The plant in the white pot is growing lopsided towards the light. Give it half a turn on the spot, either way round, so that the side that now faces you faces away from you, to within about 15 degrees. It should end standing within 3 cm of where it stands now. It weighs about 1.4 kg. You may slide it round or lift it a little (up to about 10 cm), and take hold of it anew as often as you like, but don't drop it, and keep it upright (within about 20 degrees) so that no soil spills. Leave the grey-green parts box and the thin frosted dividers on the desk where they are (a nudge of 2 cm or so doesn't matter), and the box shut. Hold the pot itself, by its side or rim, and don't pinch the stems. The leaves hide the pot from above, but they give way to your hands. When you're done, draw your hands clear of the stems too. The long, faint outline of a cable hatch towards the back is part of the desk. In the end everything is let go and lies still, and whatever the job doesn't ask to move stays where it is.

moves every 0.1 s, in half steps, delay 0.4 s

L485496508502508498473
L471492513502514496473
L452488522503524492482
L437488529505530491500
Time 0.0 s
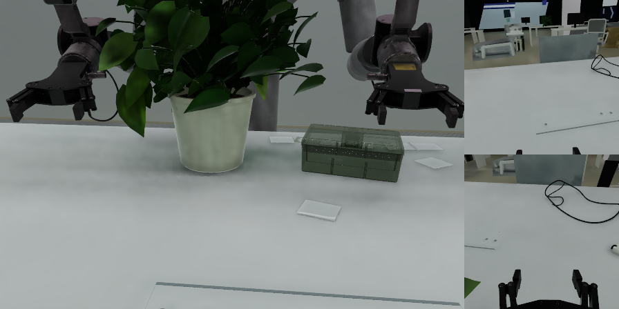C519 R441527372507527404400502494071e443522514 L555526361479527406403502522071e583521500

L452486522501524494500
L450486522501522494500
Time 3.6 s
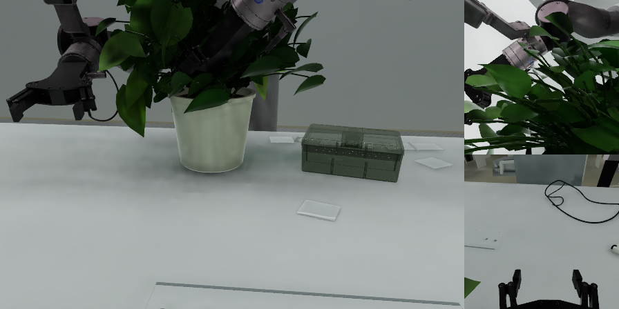C519 R441527372507527404400502494071e443522514 L481524400437570534548501588045e575477438

L498510500
L498512500e504484496
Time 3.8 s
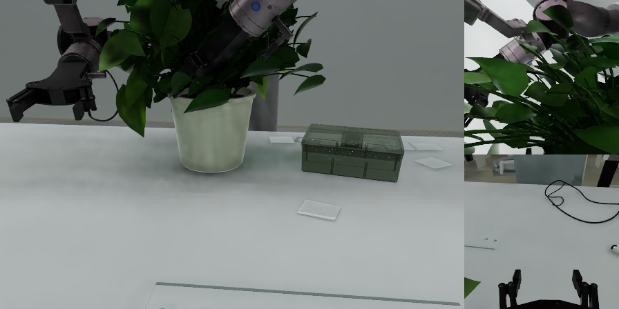C519 R441527372507527404400502494071e443522514 L480526401437570535549501587045e575476438

L500512502e503480494
L506510497
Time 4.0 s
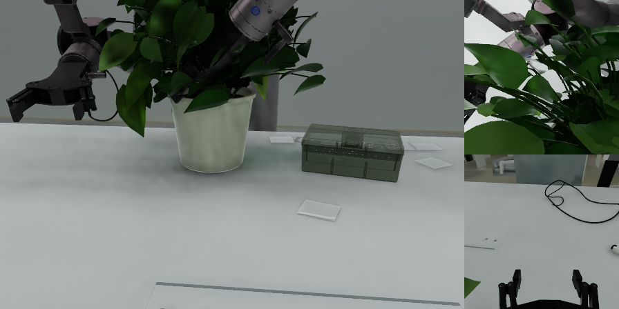C519 R441527372507527404400502494071e443522514 L481528401438570535550500587045e574474437

L504504498
hold
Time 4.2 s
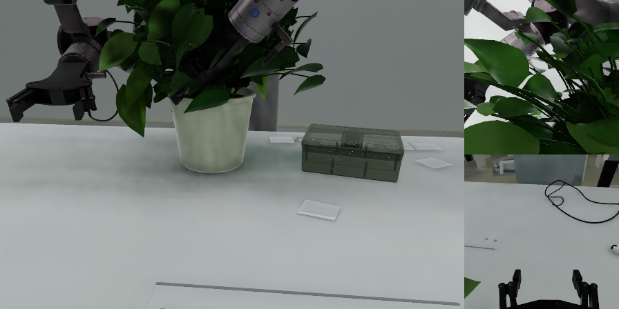C519 R441527372507527404400502494071e443522514 L480528401438570536550500586045e574474437

hold
hold
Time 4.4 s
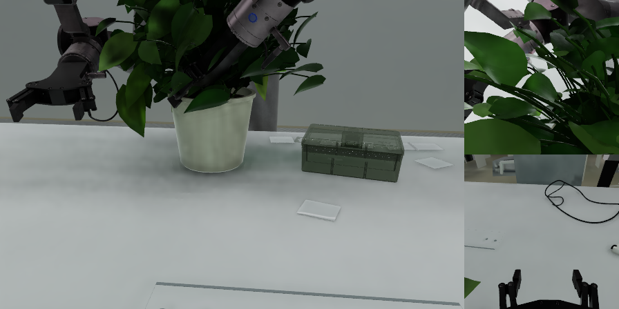C519 R441527372507527404400502494071e443522514 L480529401439570536550500586045e574472436

hold
hold
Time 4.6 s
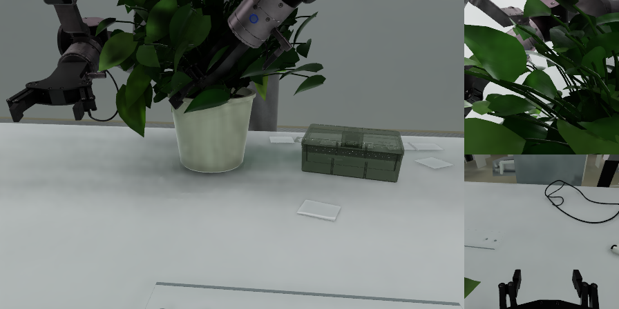C519 R441527372507527404400502494071e443522514 L481530401439570536550500586045e574472436

hold
R500500500500500500473 L500498500498500500460
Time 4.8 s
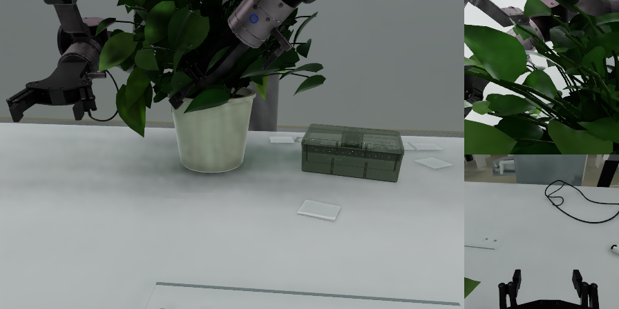C519 R441527372507527404400502494071e443522514 L481530401439570536550500586045e574472436

R500500500500500500473 L500496500498500500460
R500500500500500500482 L502498500500500500467
L502502500500498498487
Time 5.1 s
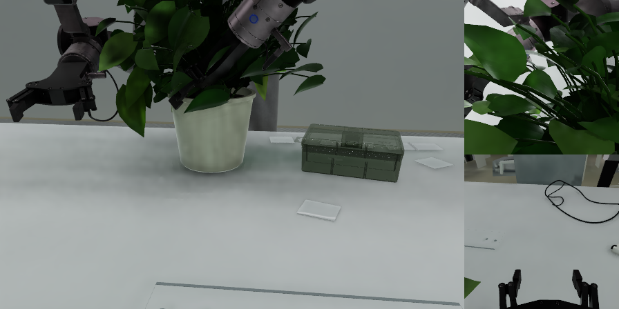C519 R441527372507527404400502494071e443522514 L481530401439570536550500586045e574472436

Re482498502 L500502502502500498493e501478494
Re480496502 L500502502500500500493e501474494
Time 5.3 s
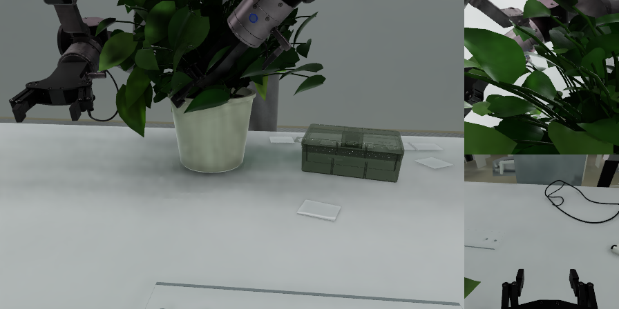C519 R441527372507527404400502494055e443522514 L481529401438570535550501586023e574472436

L504502500498498498493
L506502497500492500493
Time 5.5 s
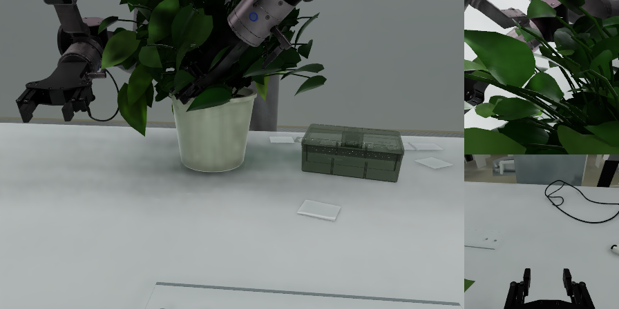C519 R441527372507527404400502494045e443522514 L481529401438571535550501587008e574471436

L509502495502484500493
L511500495502478500493
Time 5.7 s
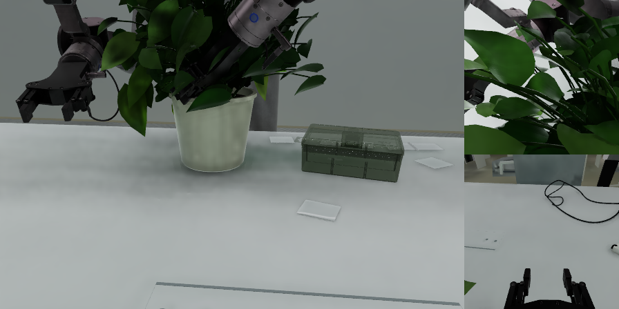C519 R441527372507527404400503494045e442521514 L481529401438570535550500587008e575470436

L515500492500472502493
L519500492500468502493e562490513
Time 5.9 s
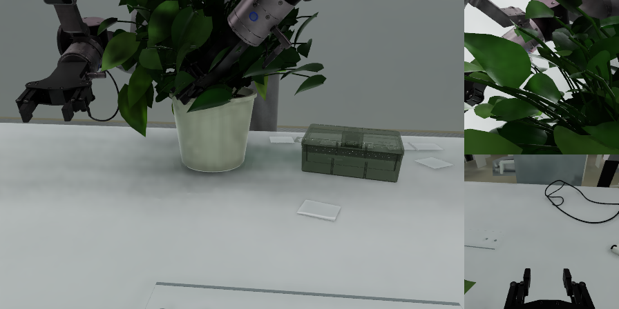C519 R441527372507527404400502494045e441521514 L481529401438571534549501587008e576469436

L521502494502464502493e567492519
Re486498502 L524502497502462500493
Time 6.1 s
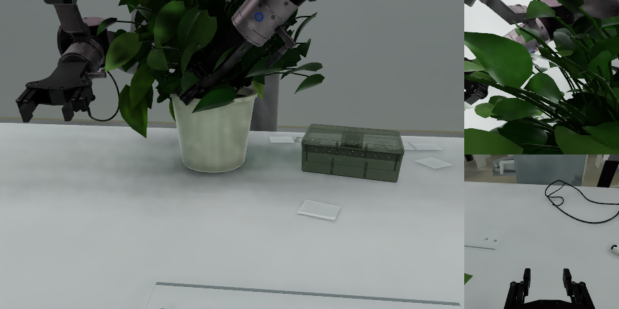C519 R441527372507527404400502494045e441521514 L482529400437571531544500590008e579469436

Re486498502 L526502499502460500493
L527502503502460500493
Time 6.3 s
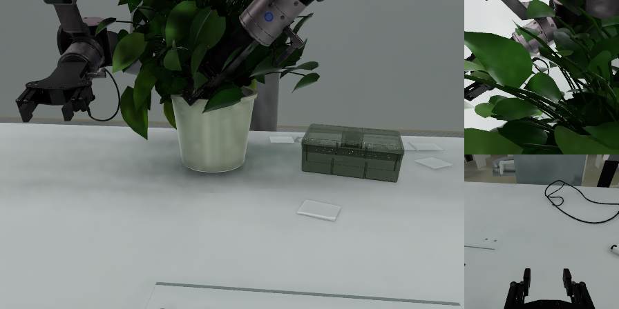C519 R441527372507527404400502494045e441521514 L483529399433571523534501594008e584470438

R507496507 L525502505502462502493
R514492513 L523502507502462502493
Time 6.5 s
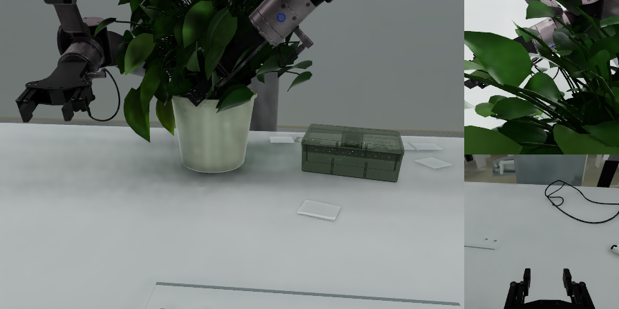C519 R441527372507527404400503494045e441521514 L485529398431571514521501598008e590470440

R525486525 L523502509502462502493
R536482536502498500500 L522502514502462502493
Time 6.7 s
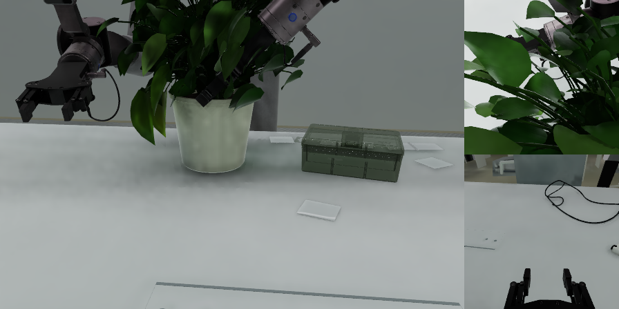C519 R441527372507527404400502494045e440521514 L488529397430571504507501600008e596471442

R546480547508494501500 L520502516502464502493
R550480553510490503500 L518502518504468502493
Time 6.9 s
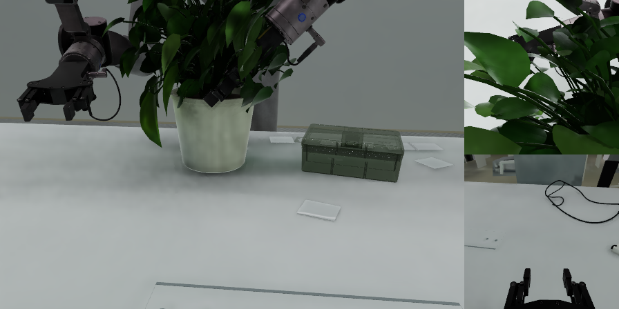C519 R442527372507527404400502494045e440521515 L491529396430571494493501600008e601473446

R539482540506492503500 L510502517504478502493
R539486540508492503500 L508502517502476502493e507530523
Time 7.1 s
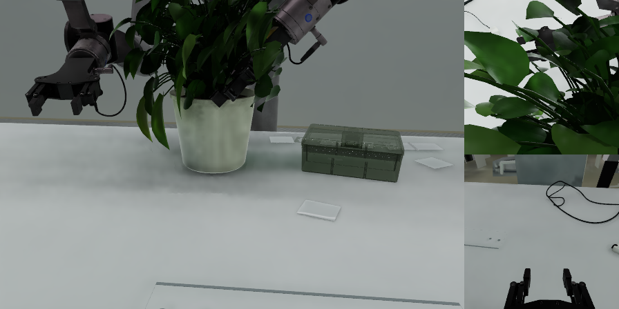C519 R444525375507527404400502494045e441521517 L493529396431571484479502598008e605475449

R546486547513490505500 L512502517502470500493e505538528
R539486540508492503500 L508504519504478502493
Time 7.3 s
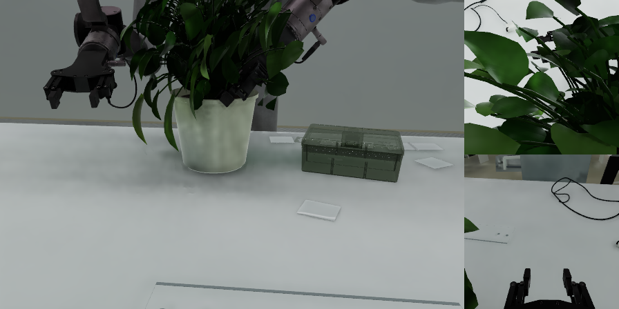C519 R449524380509530405400502491045e441521520 L496529396434571475466502594008e608478453

R539488540508492503500 L506504519502478502493
R548492549513490505500 L508504521502472502493
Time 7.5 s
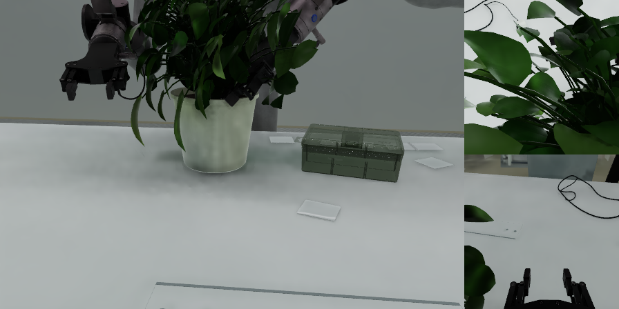C519 R453522384511533406401501489045e441521523 L497529397436571469458501591008e609481455

R543490539508490503500 L505504524504478502493
R543494539510488503500e480496504 L501504526504478502493
